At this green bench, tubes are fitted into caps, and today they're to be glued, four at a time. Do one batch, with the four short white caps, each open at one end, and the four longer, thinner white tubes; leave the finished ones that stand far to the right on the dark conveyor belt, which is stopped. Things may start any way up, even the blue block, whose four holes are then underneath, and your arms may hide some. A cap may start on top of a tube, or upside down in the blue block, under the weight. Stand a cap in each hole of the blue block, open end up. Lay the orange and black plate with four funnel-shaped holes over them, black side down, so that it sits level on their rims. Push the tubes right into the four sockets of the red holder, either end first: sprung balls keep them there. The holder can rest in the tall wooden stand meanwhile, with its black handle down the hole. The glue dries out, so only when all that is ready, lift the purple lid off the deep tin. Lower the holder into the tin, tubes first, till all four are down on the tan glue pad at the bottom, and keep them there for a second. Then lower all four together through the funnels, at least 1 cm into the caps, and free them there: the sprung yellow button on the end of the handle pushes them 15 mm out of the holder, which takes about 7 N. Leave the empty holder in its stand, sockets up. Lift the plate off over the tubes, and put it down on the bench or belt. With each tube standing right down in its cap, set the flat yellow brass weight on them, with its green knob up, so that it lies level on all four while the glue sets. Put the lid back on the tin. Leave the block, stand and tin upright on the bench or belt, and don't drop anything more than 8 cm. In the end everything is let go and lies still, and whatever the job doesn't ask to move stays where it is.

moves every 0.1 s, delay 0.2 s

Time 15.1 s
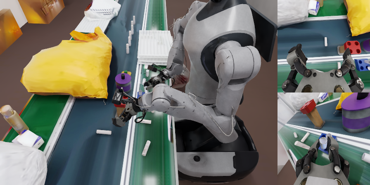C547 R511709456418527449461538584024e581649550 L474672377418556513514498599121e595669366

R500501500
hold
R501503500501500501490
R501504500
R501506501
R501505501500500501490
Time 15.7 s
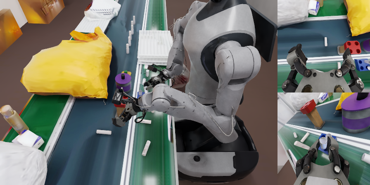C547 R511710456418526449460537584024e581650550 L474672377418556513514498599121e595669366

R501505502
R501505503
R500504502503500501490
R500503502505500502490
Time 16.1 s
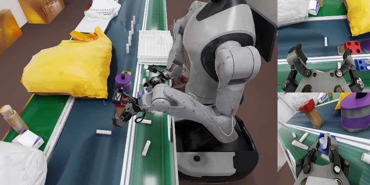C547 R511711457417525450460537584024e581650549 L474672377418556513514498599121e595669366

R501502499509499504490
R502502498512500505490
R502501495512500506490
R503501493512499506490
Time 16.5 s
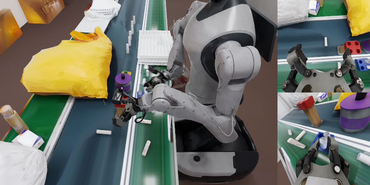C547 R511712457416526452458526587024e580651549 L474672377418556513514498599121e595669366

R503502493511499506490
R503503493511500505490
R503505495508500503490
R502504495504499502490e505506494
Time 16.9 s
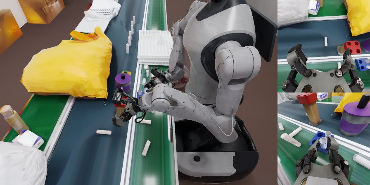C547 R512713455414527457457506590024e579653547 L474672377418556513514498599121e595669366

R501505498e507505496
R501505500
R501503500
hold
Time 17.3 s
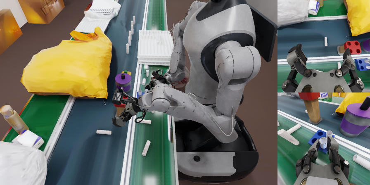C547 R512714454413527458456500590024e580655545 L474672377418556513514498599121e595669366

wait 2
R500500500500500500519
R500500500500500500519
R500500500500500500516
hold
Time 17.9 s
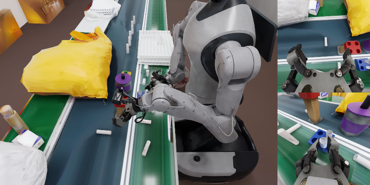C547 R512715454413527458456500590032e580655545 L474672377418556513514498599121e595669366

hold
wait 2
R503499502
R507498504
R513496509502499499500
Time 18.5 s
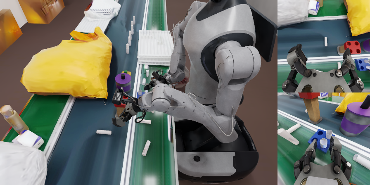C547 R513715454413527458456500590042e580655545 L474672377418556513514498599121e595669366

R517496513504498498500
R515499518510495495511
R510501522515493493511e500473523
R500499526520490492507e495466525
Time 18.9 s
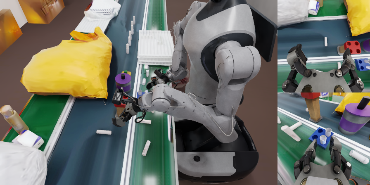C547 R518714457415531457454497589044e581651549 L474672377418556513514498599121e595669366

R495500528522488490500
R491499530523488490500
R490499530524488491500
R490498528524487491500
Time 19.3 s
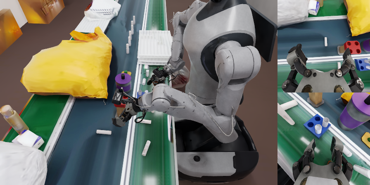C547 R519716466429556457439481577052e579639557 L474672377418556513514498599121e595669366

R490498528524487491500
R489498528523488491500
R489498527523488491500
R488498526523488491500
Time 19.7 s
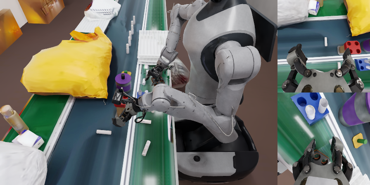C547 R518718477448580469421470554052e574629561 L474672377418556513514498599121e595669366

R488498524523488491500
R488498522520489492500
R490499519518490492500
R492499514513493494500e489509492
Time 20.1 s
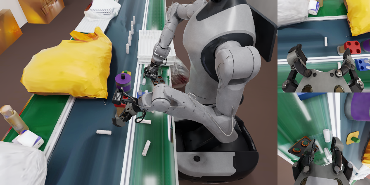C547 R516719488466594491409469527052e568628560 L474672377418556513514498599121e595669366

R494499507508495497500e493508494
R498500503504498499500
hold
hold
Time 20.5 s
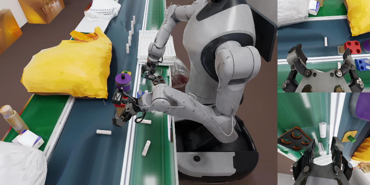C547 R513719493473596504405473514052e564631558 L474672377418556513514498599121e595669366

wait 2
R499505501
R497511501
R496519502
R496525502
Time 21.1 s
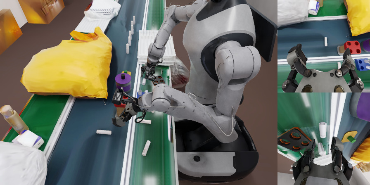C547 R512720494473596505405472513052e563631557 L474672377418556513514498599121e595669366

R497521501
R499514500
R500507499500500499460
R501505500500500499460
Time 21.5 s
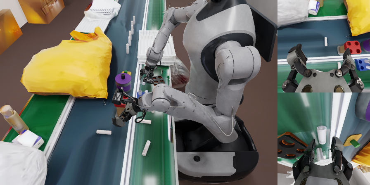C547 R510727494473596505405472513052e562634555 L474672377418556513514498599121e595669366

R501503502500500499460
R502501501500500499478
R501501501500500500478
R501501500500500500478
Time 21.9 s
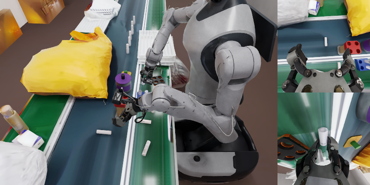C547 R510728494473596505405473513023e562635554 L474672377418556513514498599121e595669366

R502501500
R502501501
R502501501
R502501501
R502501501
R502502501
R502501500
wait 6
R500496499 L503495508502502499460
R500492499499500499490 L506491515504504497460
R494478490495499500490 L510479531508509496460
R488465482491499502490 L515471544511512494460
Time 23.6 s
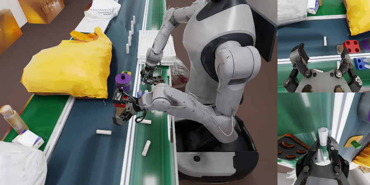C547 R511728494474597505404474513023e562634555 L475672378419557515515496599100e594669366

R481453470486499504490 L517465552512514493467
R478448463482498503490 L518462555514515493481e468498493
R475444459481498503490 L519460557514515493494e465493470
R474443459481498504490 L520463554512516493500
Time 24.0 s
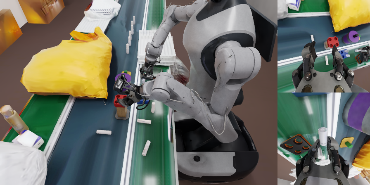C547 R509715485475596489404477515023e562630557 L482661397431561538531477592049e586669367

R476443457480497504490 L519466551511515494500
R477444458480498504490e496500498 L517469547510514494500e464484474
R476443459480498504490e493504495 L512478535507511495500e472486482
R478444456480498503490 L507485521504506497500
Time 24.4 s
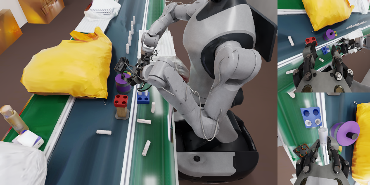C547 R501694468474589462404479518023e560627557 L491646418448558563545455577046e572665356

R478445457480498503490 L503493510502503499500
R478444457480497503490 L501497504e496492483
R479447460481498503490 Le497489476
R480449462482498503490 L499502498
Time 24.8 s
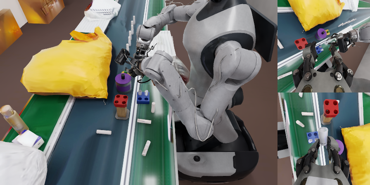C547 R494673451473574438404482520023e556629555 L494640426456556571549449571046e565662352

R486462472487498502490
R489473482492499502490e491508489 Le498491483
R494486491496500502490e496507494 Le498491483
R497493496 L500501498
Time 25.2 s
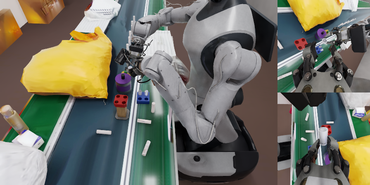C547 R488657438474558423404485521023e551631550 L494640426456556571550449570046e564659347

R498497499
R498497500
R498497500
R498497500
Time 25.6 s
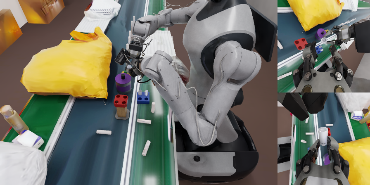C547 R487655437473556422404484521023e550632549 L494641426456556570550450571046e564657343

R498497500
R498497500
R498497500
R499498500
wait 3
L499503503
L497505506
L493510511e495494493
L491512516501500499500e493493493
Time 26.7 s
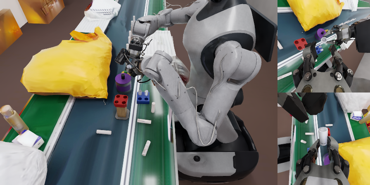C547 R487654437473556422404484522023e550632549 L494641427456556570550450571046e564657343

L492515515
L492514515
L493509512
L496506508e495496498
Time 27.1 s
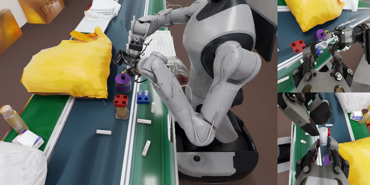C547 R487654437473556422404484522023e550632549 L490646432457556571549449570046e561656342

L497502504500500501460e497496495
L499502500499500500460
L499500500500500500468
L501499501500500500476
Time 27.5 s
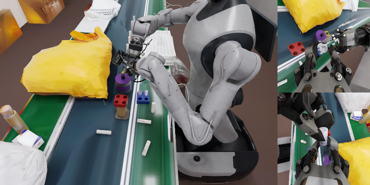C547 R487654437473556422404484522023e550632549 L489648435457556571549449570029e560655343

L501500501500500500476
L501500501500500500476
hold
hold
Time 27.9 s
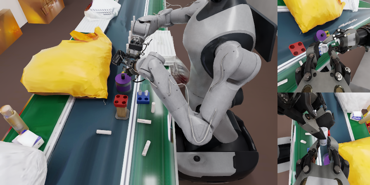C547 R487654437473556422404484522023e550632549 L489648435456556570549449571025e560655342

hold
hold
R500500500500500500519
R500500500500500500519
R500500500500500500515
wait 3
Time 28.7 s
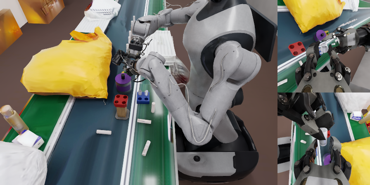C547 R487654437473556422404484522040e550632549 L489648435457556571549449571025e560655342

hold
R501497504
R503494508
R505490518501502499500 L501507501498501499490
R507489526501504498500 L503515502495501498490
R508499532503510495513 L506532505488502496490e487490496
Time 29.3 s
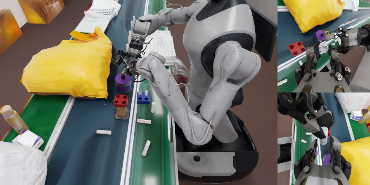C547 R488653439473556422404485522040e552631551 L489648435457556570549449571025e559655342

R510510535505516492513 L509544508483503494490e480487497
R515523535507521489508 L511555509479504492490
R516530534507525487500 L512559510478505492490
R518534533507525486500 L513560512477505491490
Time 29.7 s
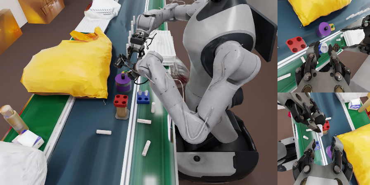C547 R491654451465562430408491539052e560626558 L492662437463571560548459578025e554652343

R519536533508525485500 L513560512477504491490e467485523
R518535532508526485500 L512559513478505492490e467484527
R519534531507526485500 L512560510477505492490
R518534531507525486500 L510552509480504493490
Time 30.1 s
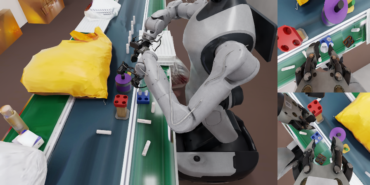C547 R496667465455576453429502571053e567623561 L497687442477591535548479585025e544648351

R518534531507525486500e503512497 L508546508484503494490
R518534530507525486500e501514495 L504531504490502497490e487491521
R518533528506525485500 L503519502494501499490e488489510
R517535531506523486500 L498507499497501501490
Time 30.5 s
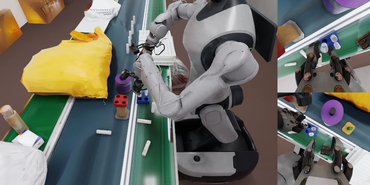C547 R503680479459589479463504593053e569626561 L502707446487598512551496586025e536646364

R516536533506521488500 L499502501
R519540537504514492500
R523545536500510494500 Le492490499
R526545542502505495500 Le491488498
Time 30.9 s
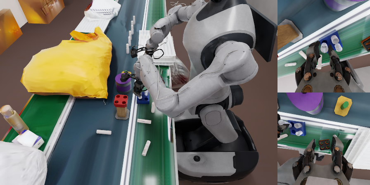C547 R509693493470595498494500600053e572631560 L502711446488599509552499585025e534643366

R522541543502502497500 L497500497
R518531533 L498500497
R514522525
R506510511 Le495493499
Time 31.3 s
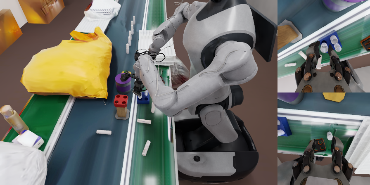C547 R516709507474597500500500600053e583628563 L502710446488599509553499585025e532640366

R503503505e505501500 Le495493499
L498500498
hold
hold
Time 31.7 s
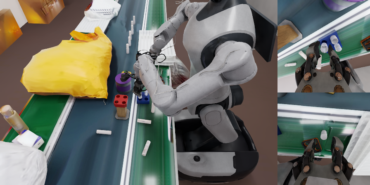C547 R518713511475597501500499600053e586626564 L502710446488599509553499585025e531639366

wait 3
L500501500
hold
L500503500
L501505501501500499490
L501507501
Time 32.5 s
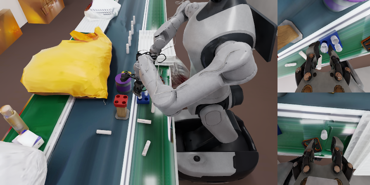C547 R519713511475597501500499600053e586626564 L501711446487599509552499585025e531639365

L501507501e497496502
L499505502e495494503
L495503501
L497502503502500503490
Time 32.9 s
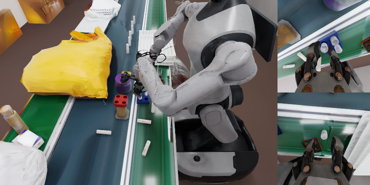C547 R519713511475597501500499600053e586626564 L502713446488599510552498585025e531639365

L499502502503500506490
L503502499505500509490
L504503498507500511490
L507504497508500512490
